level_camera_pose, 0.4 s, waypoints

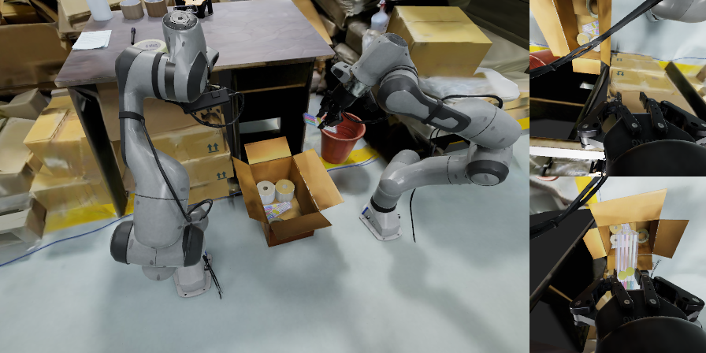R 199 610 781, -44 89 11, 10 17 -98, 42. L -204 519 732, -10 91 39, -93 5 -36, 47. Camera 1195, 0 76 65, 100 0 0
R550653445456589511510517402042 L449630433490591539407505464047

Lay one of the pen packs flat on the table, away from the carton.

R559618451434574509498511401002 L462651432491595528414507450053
